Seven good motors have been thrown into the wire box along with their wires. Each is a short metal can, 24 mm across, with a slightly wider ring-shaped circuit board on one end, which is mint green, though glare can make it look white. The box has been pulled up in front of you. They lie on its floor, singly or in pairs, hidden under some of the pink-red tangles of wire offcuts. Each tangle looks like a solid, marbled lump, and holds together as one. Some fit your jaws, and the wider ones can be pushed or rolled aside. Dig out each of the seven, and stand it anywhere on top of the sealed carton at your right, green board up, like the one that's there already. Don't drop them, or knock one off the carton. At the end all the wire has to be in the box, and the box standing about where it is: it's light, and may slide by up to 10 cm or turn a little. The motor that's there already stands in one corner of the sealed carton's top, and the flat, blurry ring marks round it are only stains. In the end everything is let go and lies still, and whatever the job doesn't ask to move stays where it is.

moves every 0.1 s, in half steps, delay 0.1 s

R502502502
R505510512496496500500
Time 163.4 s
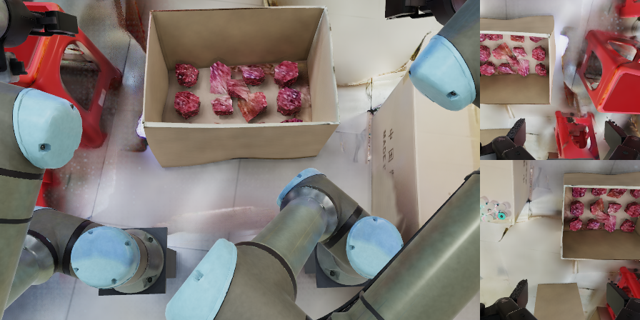C573 R579642364498586550400500496087 L418644356499588547400501496088

R510524527492490498500
R516540543488482497500
R519554555486476497500
R518570567482472497500
R516588577480466495500
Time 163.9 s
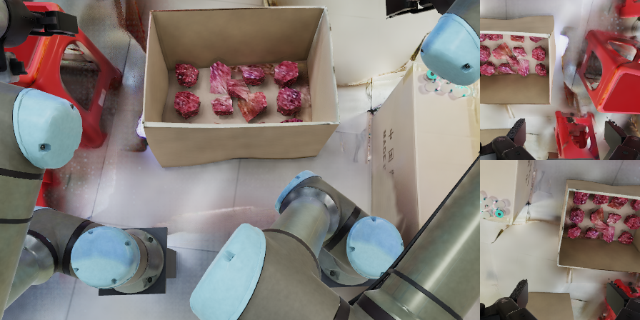C573 R581648370495589544401501487087 L418644356499588547400501496088

R509608587476462495500
R501628594474458493500
R486650597472454492500
R473670595472450492500
R459690588470446494500
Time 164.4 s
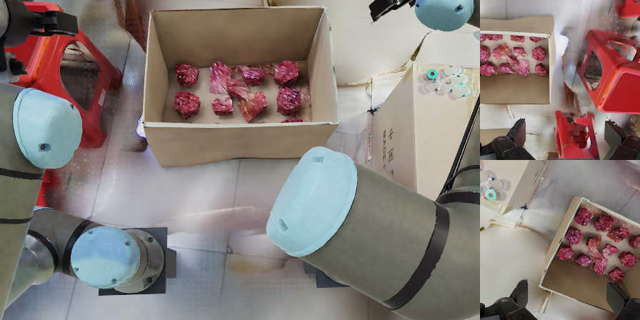C573 R582678392488597521411499454087 L418644356499588547400501496088

R445706579470444494500
R434720564470442492500
R423730548470442492500
R414736527470442492500
R407738507470442494500
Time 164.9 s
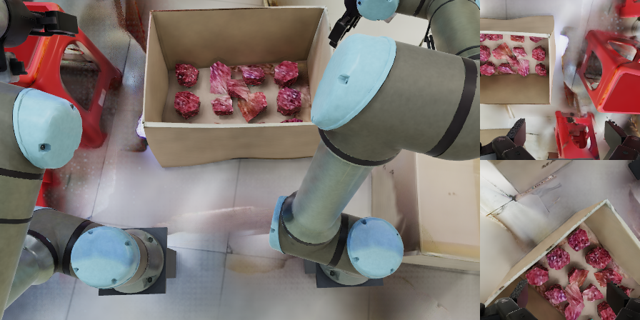C573 R570722406490599495437490423087 L418644356499588547400501496088

R407736487470442494500
R410728467470444494500
R415718451472448494500
R423702438476452497500
R434682430478456497500
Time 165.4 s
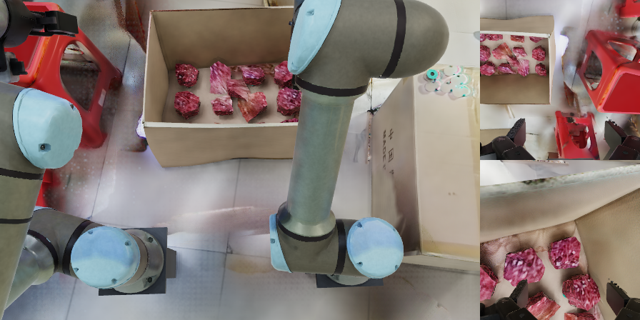C573 R547780401504595468478469407087 L418644356499588547400501496088

R446658427480460497500
R456634431482466497500
R465608440486472497500
R477578455488480497500
R486548471494488498500
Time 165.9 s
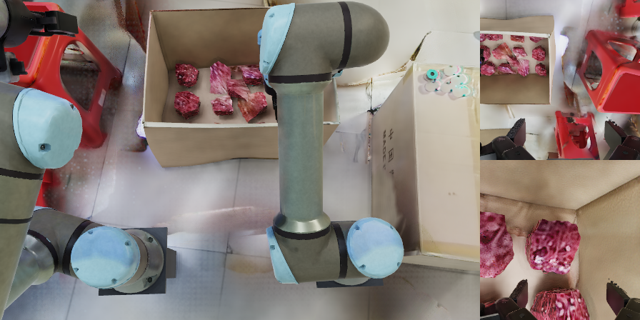C573 R537811387516589458502457410087 L418644356499588547400501496088

R495520490496494500500
R498506498
hold
hold
hold
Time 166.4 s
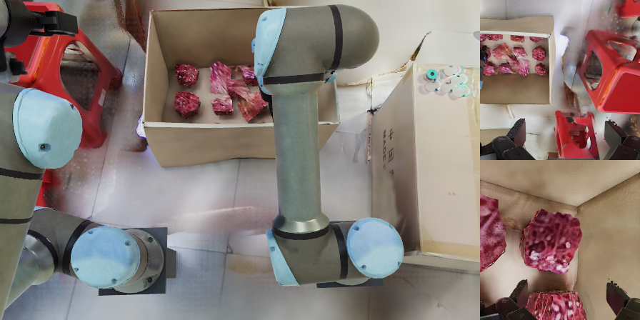C573 R535816383519588456507454411087 L418644356499588547400501496088

R500512496500500500460
R500524494502500500460
R500532492502500500460
R503532490500500500460
R503532490500500500460
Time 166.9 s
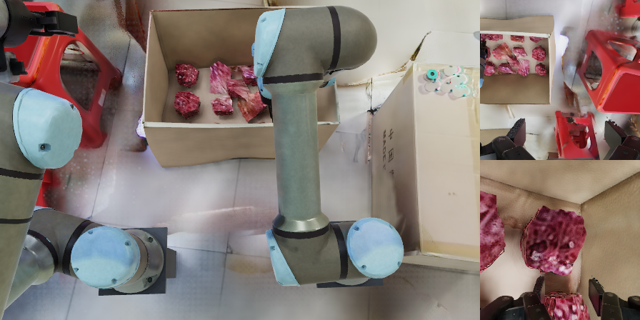C573 R535820382519588457507455411050 L418644356499588547400501496088

R502532492500500500460
R500532492500500500468
R500532492500500500484
R500530492500500500493
R498530492
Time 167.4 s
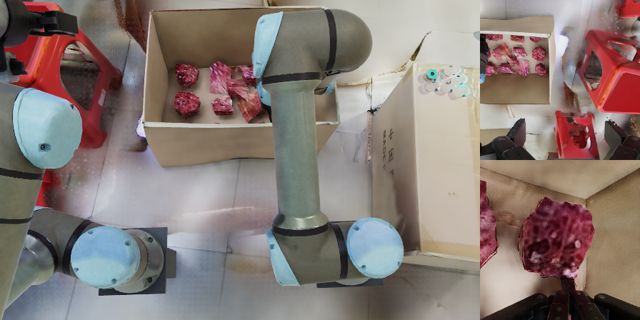C573 R536828380519588457507455411001 L418644356499588547400501496088

R496522494500502502500
R492514496
R482508495500504506500
R474508493500504508500
R466508492499506512500
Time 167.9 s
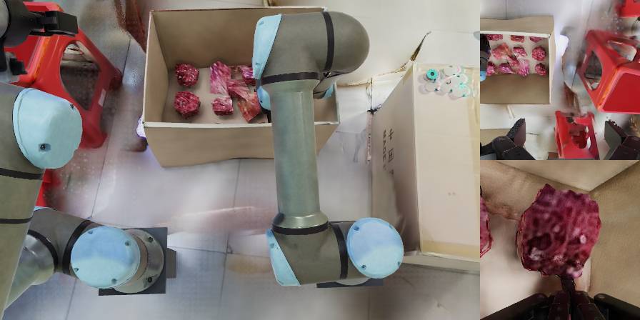C573 R534832379516588456506455411000 L418644356499588547400501496088

R474506495499504510500
R474504493498504508500
R472504494
R466504494498502504500
R466504494498502506500
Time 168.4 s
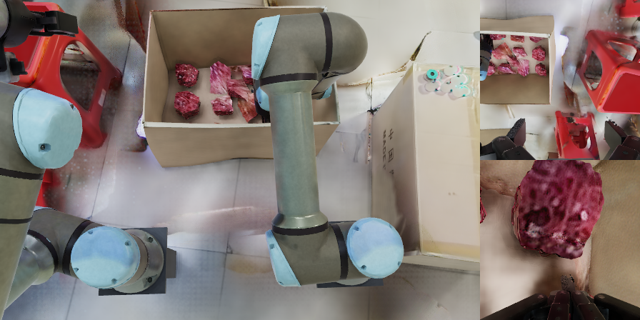C573 R528833378509589455506455411000 L418644356499588547400501496088

R468504494498504506500
R466504494498504506500
R466504494
R466504494498502506500
R466502494
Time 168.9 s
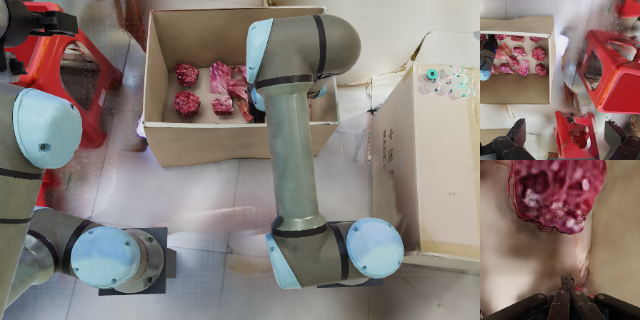C573 R520834376505588454506453412000 L418644356499588547400501496088

R466502496
R466500496498500500500
R468500498
R466500496496500500500
R466502496
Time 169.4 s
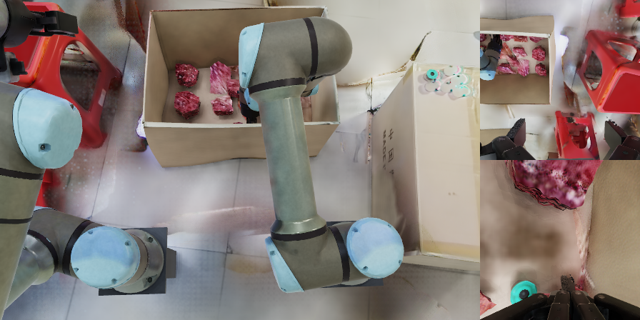C573 R512834375503588452506452412000 L418644356499588547400501496088

R466502496496500500500
R468502498
R478500499
R498474500
R516446499
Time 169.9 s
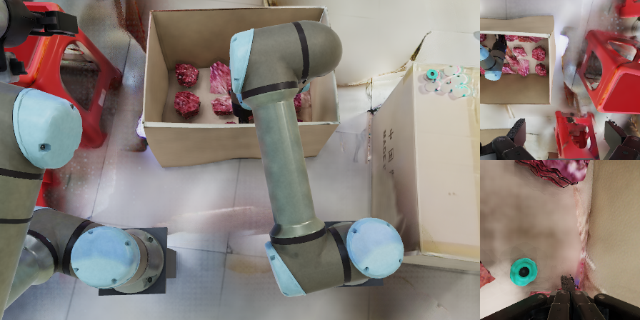C573 R506834375503587451506451413000 L418644356499588547400501496088

R524432507500502498540
R521440513500504496540
R515462515503518490540
R509476511503530484532
R507486510505538478518
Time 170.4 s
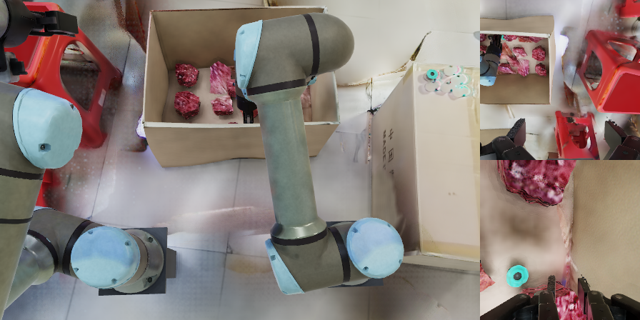C573 R510823376504587451498451413034 L418644356499588547400501496088

R505486512505538478506
R507488514505536478500
R507488514505536478500
R507488514505536478500
R507486516505538478500
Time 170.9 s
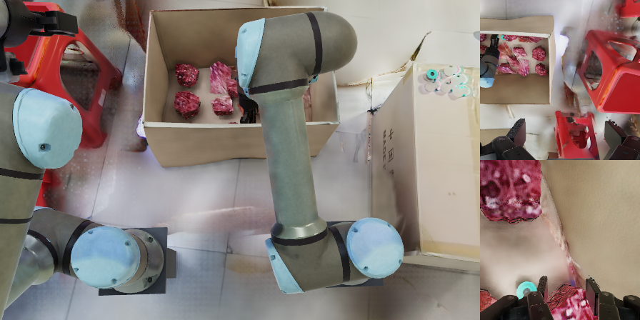C573 R512821378505588452468456416046 L418644356499588547400501496088

R507488514505538478500
R509486517505538478500
R507486516507538478500
R507486516505538478500
R507488516505536478500
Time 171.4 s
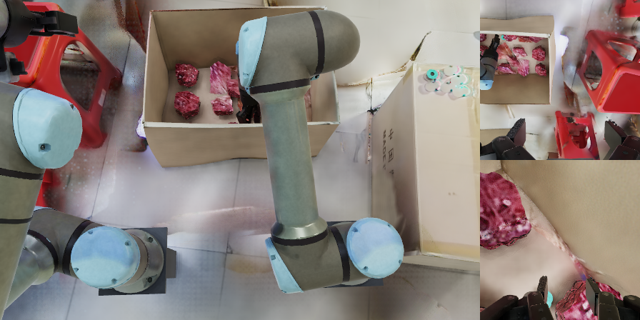C573 R514819381506589454435469431046 L418644356499588547400501496088

R509488517505536478500
R509488517505536478500
R507486516505538478500
R507486516505538478500
R507486516505538478500
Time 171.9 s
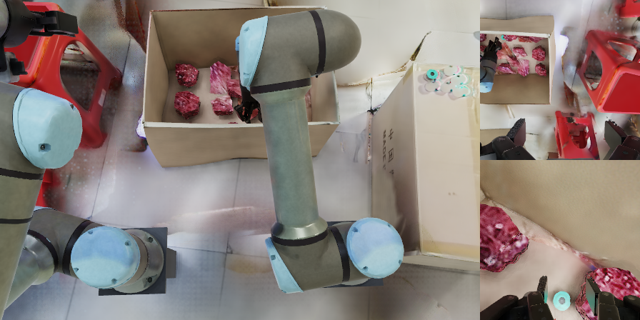C573 R515817384509589455413485453046 L418644356499588547400501496088

R509488517505536478500
R507488516505536478500
R505490512505524486500
R502492508502510494500
R500496504
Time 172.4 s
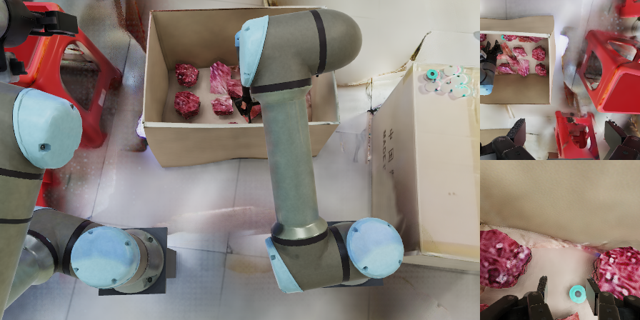C573 R517815387511589456403500476046 L418644356499588547400501496088

R500496502
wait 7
R494508504502514500494
R490516507504530500494
R485524511504540500494
R486526507502540500500
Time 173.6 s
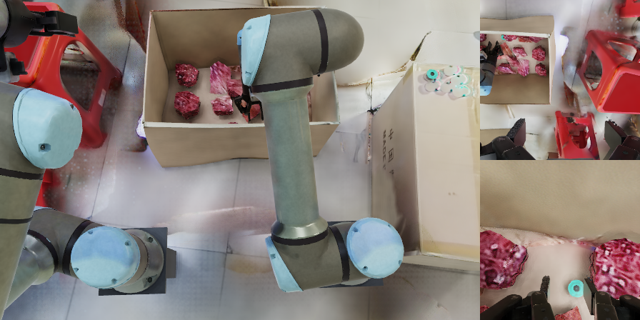C573 R516816388506590457401500486041 L418644356499588547400501496088

R486526507502540500500
R488526507504540500500
R488530503504540500500
R488534501504540500500
R492536498502526500500
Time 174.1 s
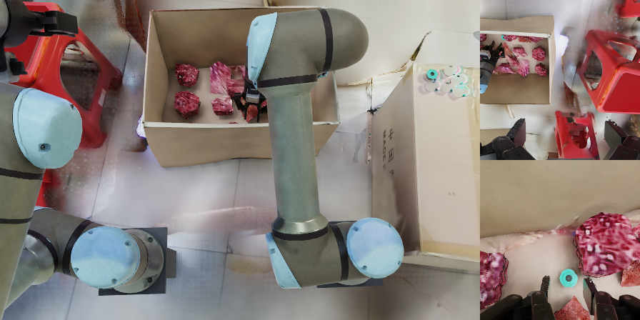C573 R512821390493591460402500518040 L418644356499588547400501496088

R494536494500512500500
R496536492
R494534494
R496532494500502500500
R496524494
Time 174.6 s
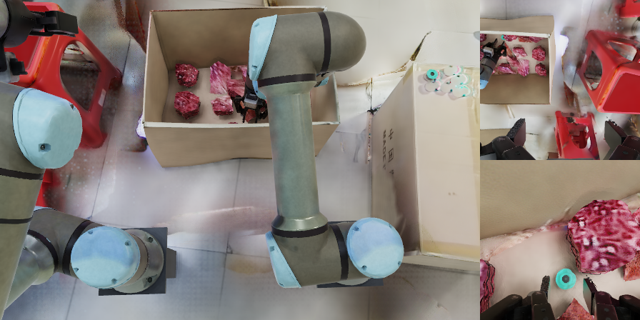C573 R511828389489591461403500526040 L418644356499588547400501496088

R496522494
R496522494
R498524494
R498522494
R498520494
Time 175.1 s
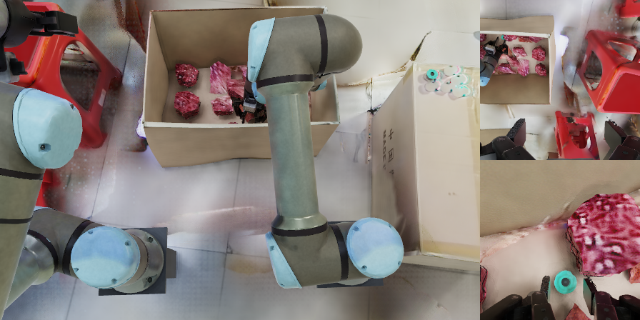C573 R511833388489592461404500527040 L418644356499588547400501496088

R498518494
R498516494
R498516496
R498516496
R500514496
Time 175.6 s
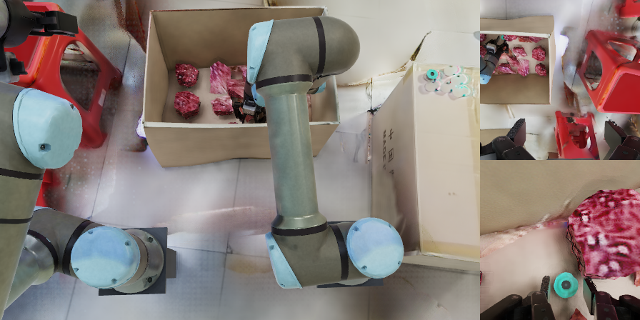C573 R510836387489592461404500527040 L418644356499588547400501496088

R500512496
R500512496
R498512496
R498510496
R498508496
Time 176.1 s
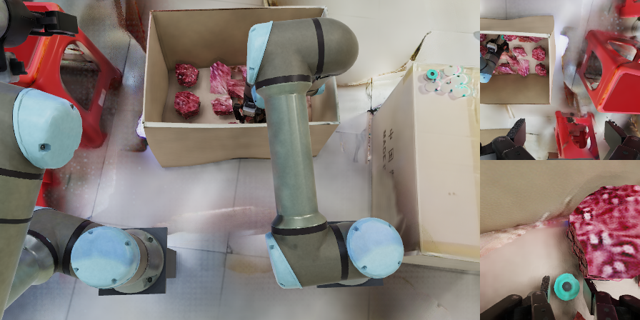C573 R510838387489592461404500527040 L418644356499588547400501496088

R500508496
R500510496
R500510496
R500510498
R498508498
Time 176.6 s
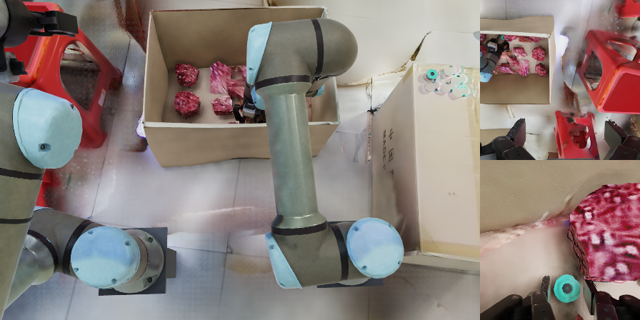C573 R510839386489592461404500527040 L418644356499588547400501496088

R498510498
R498510496
R500510496
R500508496
R500506496500502500460
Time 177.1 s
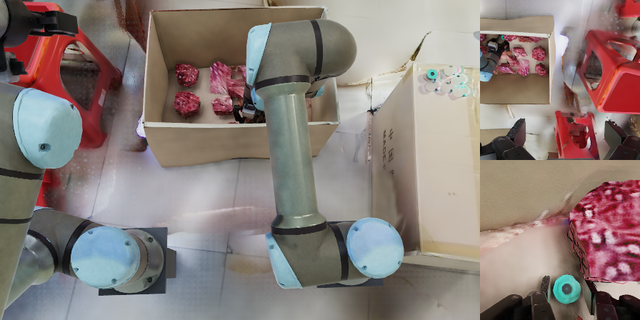C573 R510840386489592461404500527040 L418644356499588547400501496088

R500506498500502500460
R500504498500500500460
R500504498498500500470
R500504496498500500470
R500504498500500500470
